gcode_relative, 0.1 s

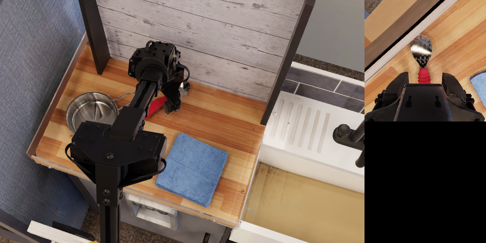R 375 65 27, -1 2 -100, -63 -78 -1, 46. Camera 10 -98 873, 36 12 -92, 33 -94 0

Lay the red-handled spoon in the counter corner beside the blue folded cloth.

G91 G1 X0.2 Y-0.2 Z-1.9 A-0.1 B0.1 C0.1 S41.1
